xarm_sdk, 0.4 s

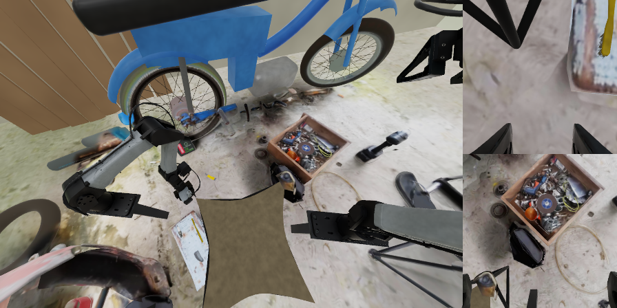R 272 -450 751, 48 -1 -88, -3 -100 0, 98. L 99 211 131, -37 -41 -83, -75 66 1, 44. Camera -43 -76 937, 49 9 -87, 10 -99 -5
right.set_servo_cartesian([272.2, -449.7, 750.8, -179.8, -28.9, -1.6])
right.set_gripper_position(850)
left.set_servo_cartesian([98.6, 211.0, 130.6, 179.0, -33.5, -130.9])
left.set_gripper_position(378)

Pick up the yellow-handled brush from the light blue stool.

right.set_servo_cartesian([272.3, -449.7, 751.0, -179.8, -28.9, -1.6])
left.set_servo_cartesian([23.2, 203.5, 133.8, 178.2, -41.3, -136.2])
left.set_gripper_position(371)
